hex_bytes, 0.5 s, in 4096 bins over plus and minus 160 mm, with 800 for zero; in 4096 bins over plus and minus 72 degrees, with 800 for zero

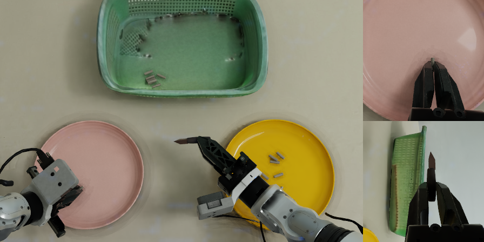R 35 828 221, -70 5 71, -1 -100 6, 11. L -185 902 154, 50 78 38, 62 -2 -79, 4. Camera 927, 0 95 30, 100 0 0

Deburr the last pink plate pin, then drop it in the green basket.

800800800800800800FFFCFE9289148F78BBB9BFFF
